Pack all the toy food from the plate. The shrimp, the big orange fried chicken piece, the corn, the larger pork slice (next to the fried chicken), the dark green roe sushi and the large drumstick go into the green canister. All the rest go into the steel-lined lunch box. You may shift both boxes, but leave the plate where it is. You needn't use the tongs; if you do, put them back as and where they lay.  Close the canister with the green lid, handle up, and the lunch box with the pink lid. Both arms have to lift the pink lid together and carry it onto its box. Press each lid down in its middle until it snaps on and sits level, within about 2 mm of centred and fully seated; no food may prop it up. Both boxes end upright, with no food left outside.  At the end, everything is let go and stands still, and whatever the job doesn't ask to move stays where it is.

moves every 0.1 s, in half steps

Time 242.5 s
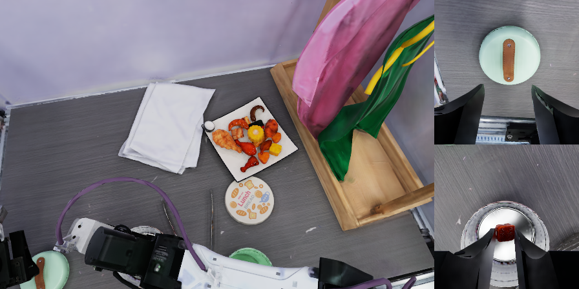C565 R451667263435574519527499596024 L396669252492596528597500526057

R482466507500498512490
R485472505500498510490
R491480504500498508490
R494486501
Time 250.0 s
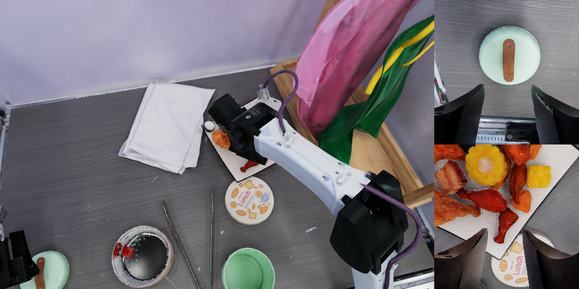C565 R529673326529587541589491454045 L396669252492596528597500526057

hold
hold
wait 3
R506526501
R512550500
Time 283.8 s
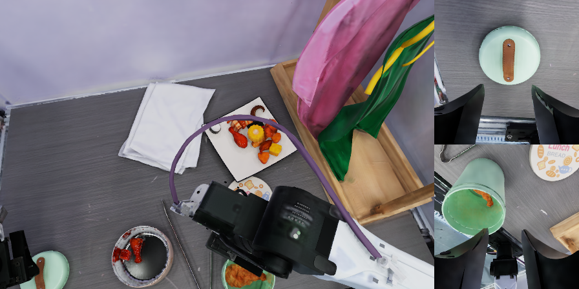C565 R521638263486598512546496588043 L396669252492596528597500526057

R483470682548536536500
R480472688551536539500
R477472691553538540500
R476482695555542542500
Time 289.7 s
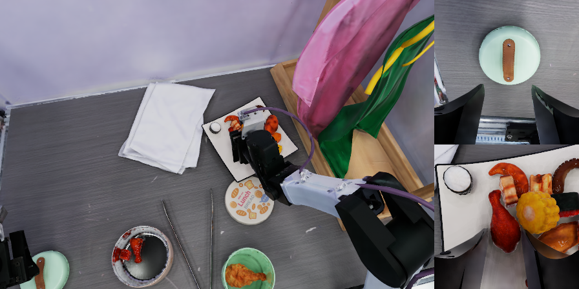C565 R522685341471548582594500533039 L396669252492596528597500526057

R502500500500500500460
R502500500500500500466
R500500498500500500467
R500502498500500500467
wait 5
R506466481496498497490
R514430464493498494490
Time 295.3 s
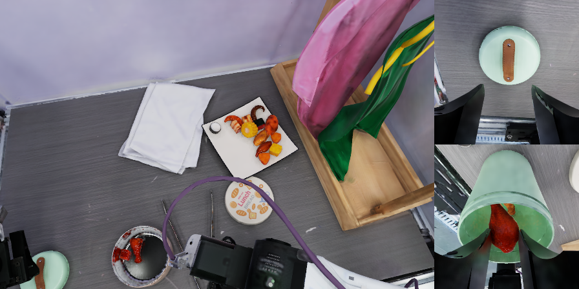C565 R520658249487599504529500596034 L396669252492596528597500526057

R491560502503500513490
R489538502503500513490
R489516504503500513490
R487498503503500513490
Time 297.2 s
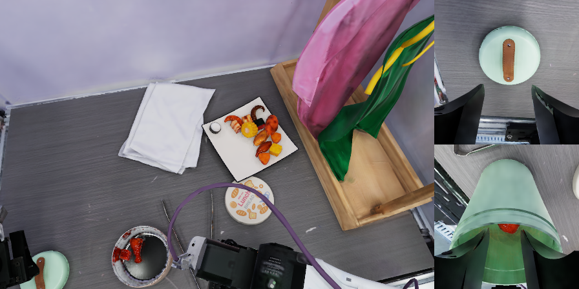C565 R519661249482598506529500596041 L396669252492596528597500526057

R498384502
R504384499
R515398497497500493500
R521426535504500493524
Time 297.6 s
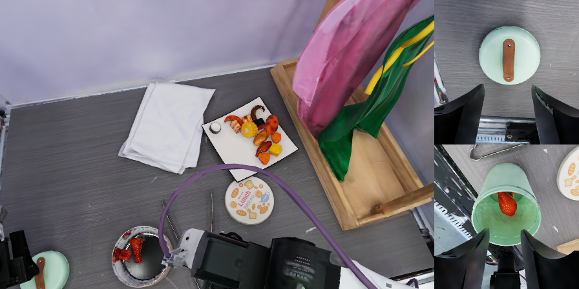C565 R517643250475597508529500596043 L396669252492596528597500526057

R523446576508502491524
R523466625514506493518
R522472660517512495500
R519478673519512498500
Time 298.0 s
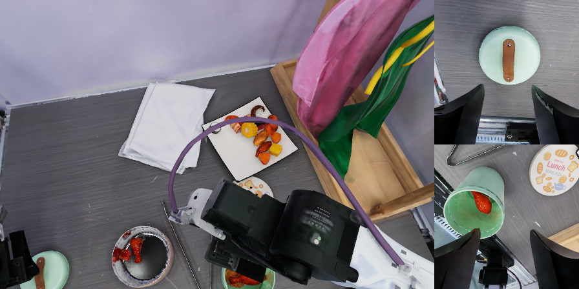C565 R519637263475596513535497594064 L396669252492596528597500526057

R517482677521512498500
R514488679522512501500
R512494680524514501500
R508498688526514503500
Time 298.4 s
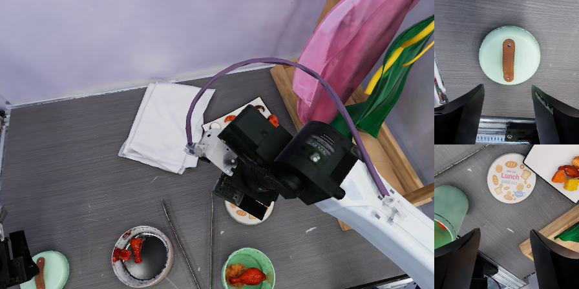C565 R523635289477595522545490589064 L396669252492596528597500526057

R503500695529516506500
R500524696531518508500
R503546695533520509500
R501572682533522509500
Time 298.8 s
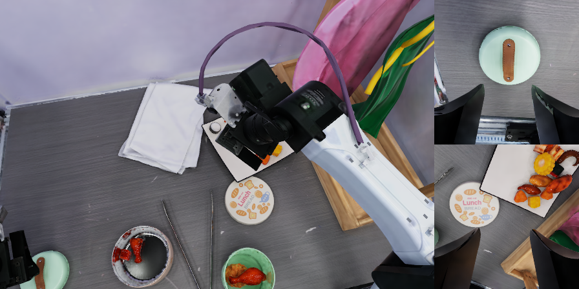C565 R524639315477591534555483582064 L396669252492596528597500526057

R498588677534522511500
R503612656531522508500
R505626642529522506500
R513628613520518502500
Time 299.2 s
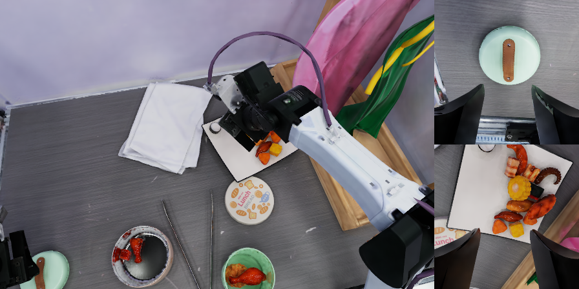C565 R526658335479586546564477573064 L396669252492596528597500526057

R518622590513516499500
R513578564510512500500
R511540547510510500500
R505510536510506500500
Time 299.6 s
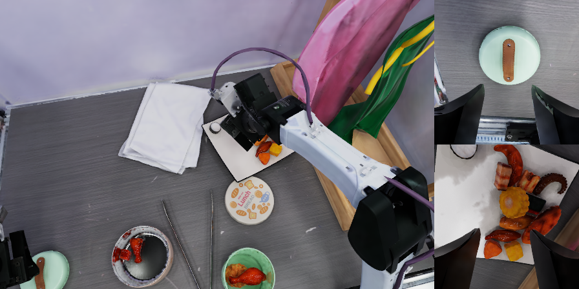C565 R528670341482586547566475571064 L396669252492596528597500526057

R504502531510506502500
R507504526506506499500
R507504524506506499500
R508506520504506499500
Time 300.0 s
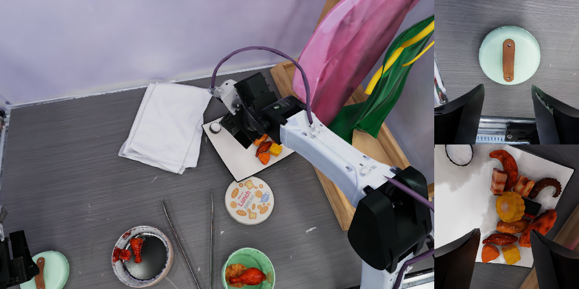C565 R527670343482585550567474569064 L396669252492596528597500526057

R507506516
R502502509
R499496506
R495494503
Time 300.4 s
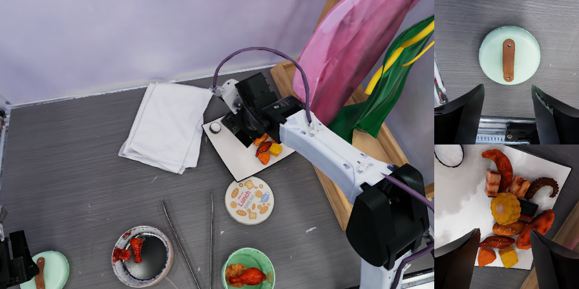C565 R528671345483584551569473567064 L396669252492596528597500526057

R496494501
R496494501
R496494501
R496494501
R498496500
hold
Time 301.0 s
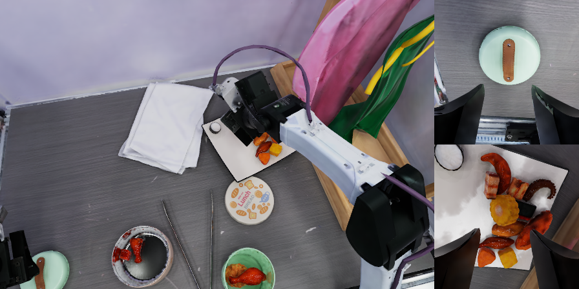C565 R528670345483584552569473567064 L396669252492596528597500526057

hold
hold
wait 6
R478502498477506514471
R454504497456516528471
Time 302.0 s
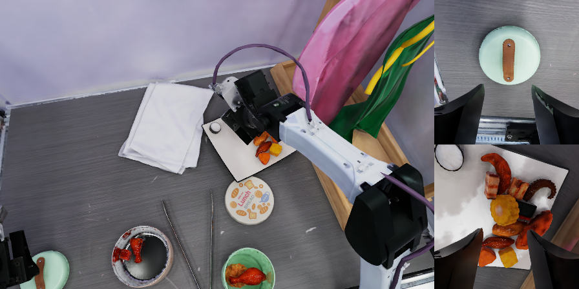C565 R526670346482585550570476567047 L396669252492596528597500526057

R431500537458518536478
R431510559466518538500
R461520529471512523500
R485524495475506513500
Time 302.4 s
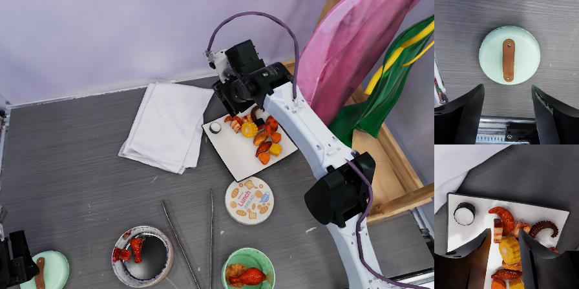C565 R516668360471583547578492562035 L396669252492596528597500526057

R504522462475502503500
R503504466483500503500
R500498480491500502500
R499496485493498503500
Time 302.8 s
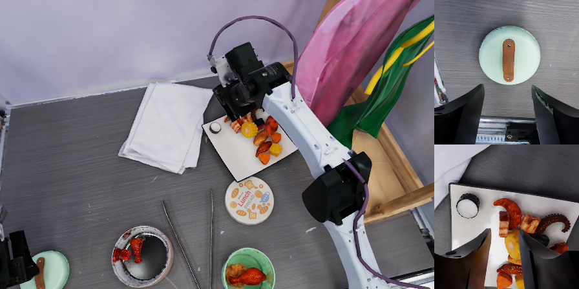C565 R516671356471587540579498562035 L396669252492596528597500526057

R500496490
R500494492
R500492498
R502492502
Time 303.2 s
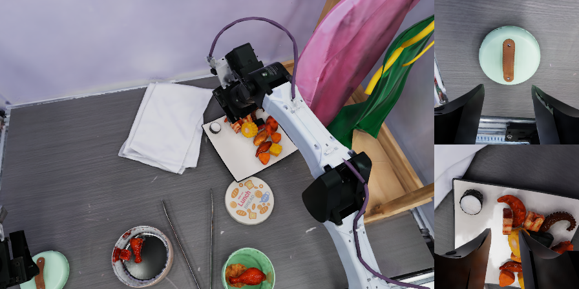C565 R516671355470588537578500562035 L396669252492596528597500526057

R502492502
R501492504
R501492504
R501492504
R500492502
R500492502
R500492502
R500492502
R500492502
R500492502
R500492502
R500492502
R500494502
R500494502
R500496502
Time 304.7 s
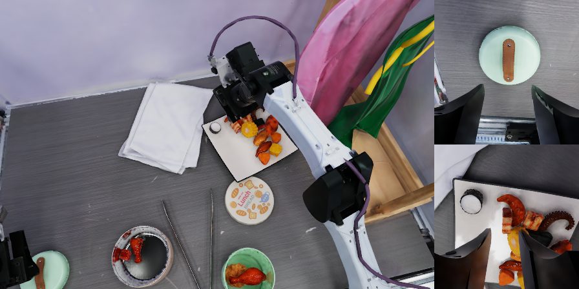C565 R516670355470588537578500562035 L396669252492596528597500526057

hold
hold
hold
R496516509507500504500
R492528517513502507500
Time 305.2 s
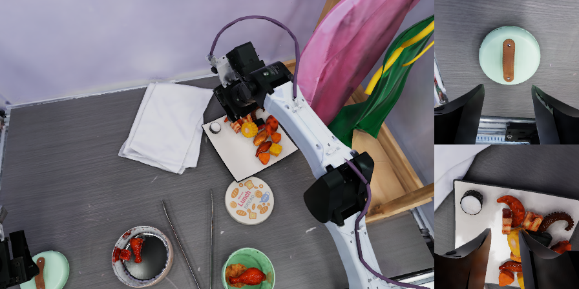C565 R517671355470588538578500562035 L396669252492596528597500526057

R496550511509502504500
R495554513507500504500
R496554511504500501500
R500556500496500497500
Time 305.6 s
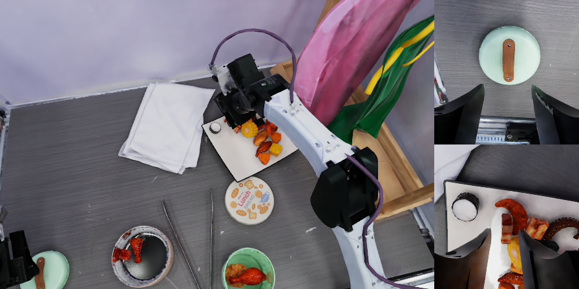C565 R516678355469587539578500562035 L396669252492596528597500526057

R502540498
R503534496
R503534495
R504534491495500497500
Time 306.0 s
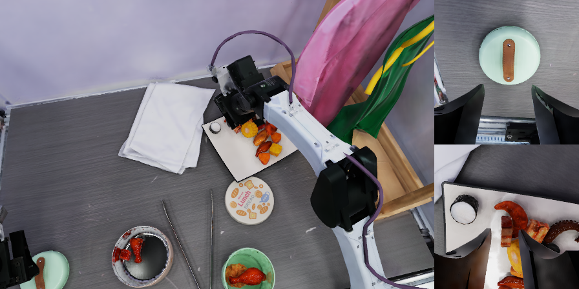C565 R516679355469586540578500562035 L396669252492596528597500526057

R504530493495500497500
R504528493495500497500
R504526493
R503526495
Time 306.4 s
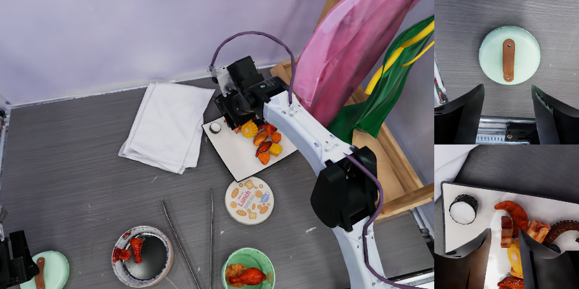C565 R516679355469586540578500562035 L396669252492596528597500526057

R503526495
R503524495
R503522495496500499465
R503520496496500499465
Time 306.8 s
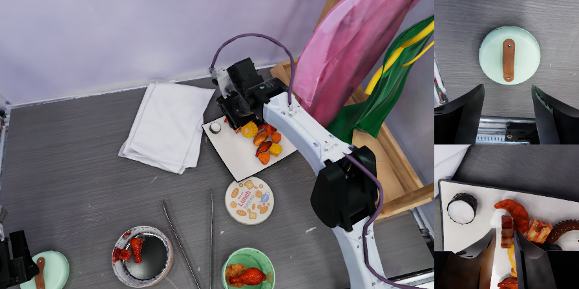C565 R517681354469587539578500562019 L396669252492596528597500526057

R503462495498500500478
R504408489498500500486
R504380460500492498486
R500372433502486498486
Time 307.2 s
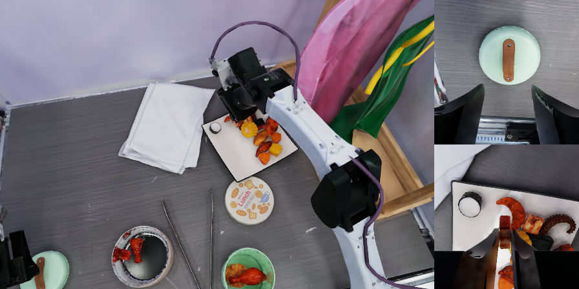C565 R517671354468586540578499563015 L396669252492596528597500526057

R507396379495478495490
R505396348493474494490
R494388333495470495490
R488388330496468497490
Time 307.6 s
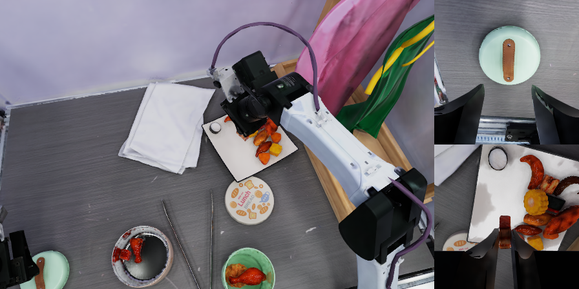C565 R519657334468588535571498570015 L396669252492596528597500526057

R492398331496468497490
R499414328493470496490
R501430327493470496490
R501440325493470496490
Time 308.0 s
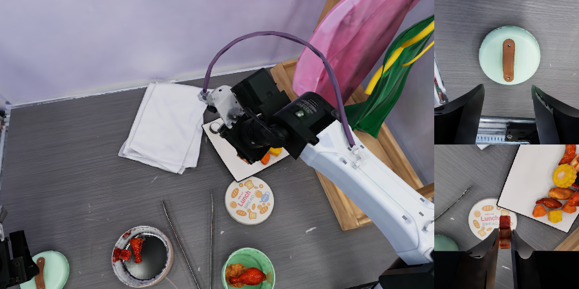C565 R518644311464588530561497579015 L396669252492596528597500526057

R502454321491472494490
R502460321493474494490
R504476321493476494490
R509488320491480494490
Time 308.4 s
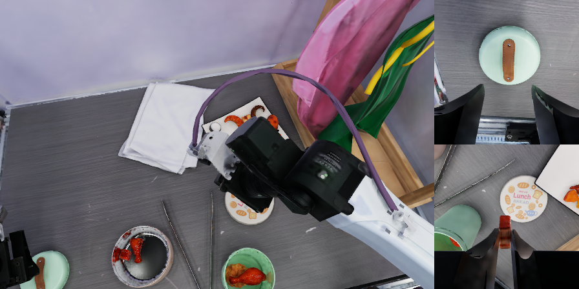C565 R517638287460589523548498588015 L396669252492596528597500526057

R512496325491482492490
R513498329493484493490
R509506347494482491490
R508512365494482489490
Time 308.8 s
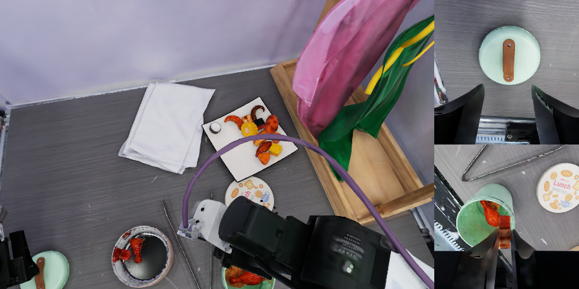C565 R516637257458590514531500595015 L396669252492596528597500526057

R509512418496490489490
R512510462496500491490
R516504491498506491490
R515502497499506494490
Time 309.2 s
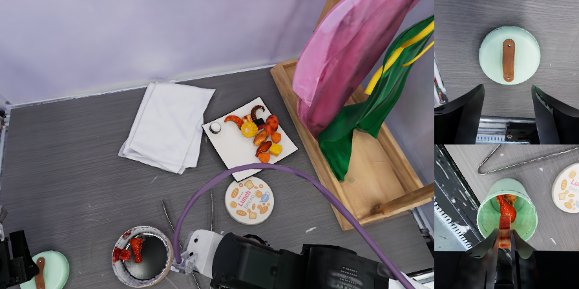C565 R515639250459591511527501596015 L396669252492596528597500526057

R515502497499506494490
R513500499499506494490
R513500499499504496490
R509500498
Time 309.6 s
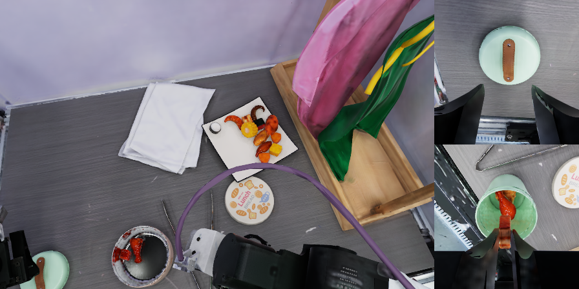C565 R517639250462592511529500596015 L396669252492596528597500526057

R504498499
hold
hold
hold
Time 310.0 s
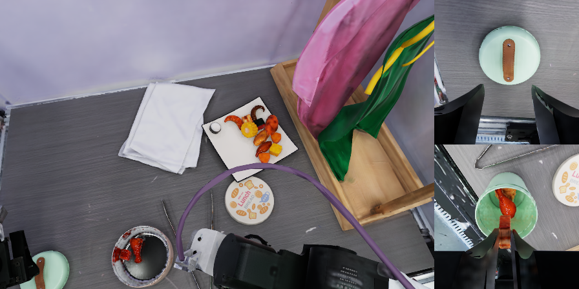C565 R517639250463592511529500596015 L396669252492596528597500526057

R498496500
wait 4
R496520501
R493540503
R493560503
R489568504
R485568505
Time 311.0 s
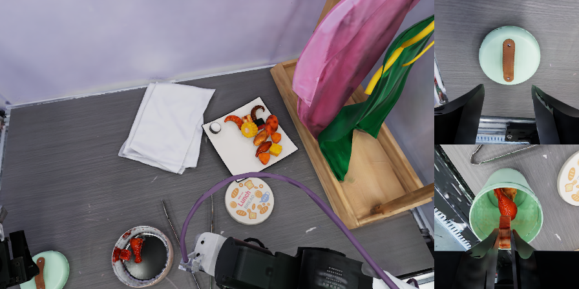C565 R519648249465593510529500596015 L396669252492596528597500526057

R480564506503500507490
R480562506504500509490
R478562508504500509490
R480564506504500509490
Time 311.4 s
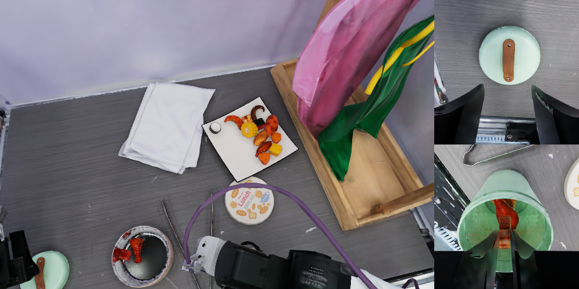C565 R519658249466593511530500596015 L396669252492596528597500526057

R478562506502500509490
R478542506502500509490
R481524504502498509490
R491520502
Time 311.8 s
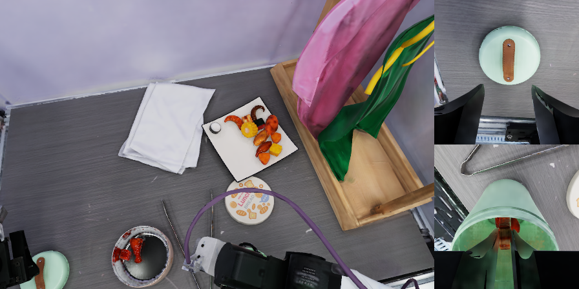C565 R517663250462592512530500596015 L396669252492596528597500526057

R496518499
R500518498
R500518498
R502518498498498498514
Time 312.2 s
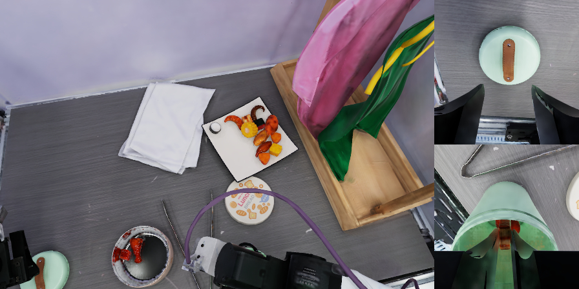C565 R517663250461591512530500596015 L396669252492596528597500526057

R502518498499498496507
R502516498499500496506
R502512498
R498506500
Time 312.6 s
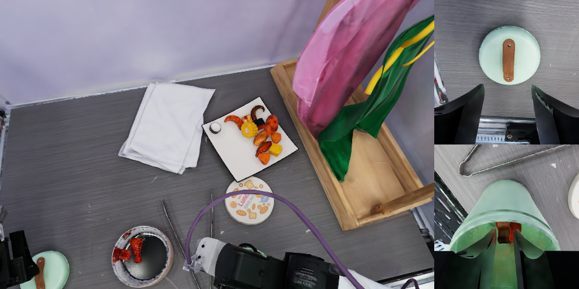C565 R517665250462592512530500596022 L396669252492596528597500526057

R498504500
hold
hold
hold
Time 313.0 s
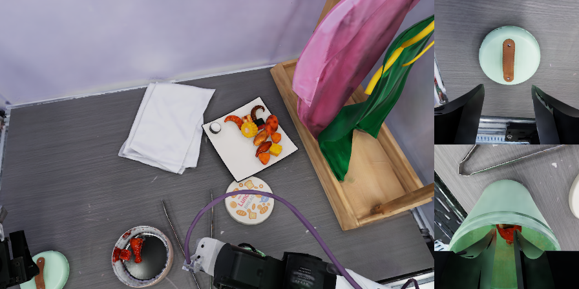C565 R517665250462592512530500596022 L396669252492596528597500526057

R498462500
R498426500
R498384500
R498356500
